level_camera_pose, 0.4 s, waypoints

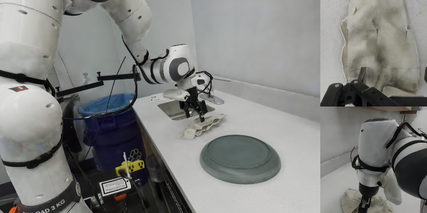R 106 366 832, 10 99 6, -59 1 81, 88. Camera 404, -5 31 95, 99 16 0
R526591458510599506441501581088

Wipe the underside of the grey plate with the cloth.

R528598462512599508442500582087
